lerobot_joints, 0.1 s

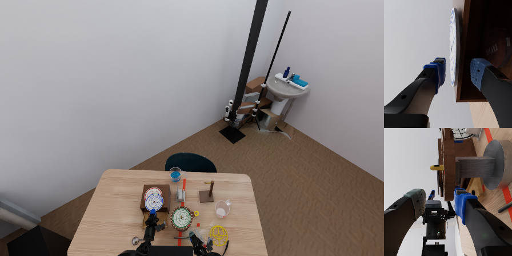R joints -31 7 -1 84 89 38 -17, 184 -69 124, 85 52 -7, -6 -4 -100, 35. L joints 7 -25 32 79 70 33 25, 297 160 129, 100 2 -5, -5 0 -100, 30. Camera -54 -70 1204, 71 1 -71, 2 -100 1
{"right_j1.pos": -30.7, "right_j2.pos": 7.4, "right_j3.pos": -0.6, "right_j4.pos": 84.0, "right_j5.pos": 89.5, "right_j6.pos": 38.5, "right_j7.pos": -16.9, "right_grip.pos": 37, "left_j1.pos": 7.0, "left_j2.pos": -25.2, "left_j3.pos": 32.1, "left_j4.pos": 78.7, "left_j5.pos": 69.9, "left_j6.pos": 33.1, "left_j7.pos": 25.3, "left_grip.pos": 31}

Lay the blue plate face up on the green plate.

{"right_j1.pos": -30.7, "right_j2.pos": 7.4, "right_j3.pos": -0.6, "right_j4.pos": 84.0, "right_j5.pos": 89.5, "right_j6.pos": 38.5, "right_j7.pos": -16.9, "right_grip.pos": 37, "left_j1.pos": 7.1, "left_j2.pos": -24.3, "left_j3.pos": 30.1, "left_j4.pos": 76.1, "left_j5.pos": 70.7, "left_j6.pos": 36.9, "left_j7.pos": 23.5, "left_grip.pos": 31}
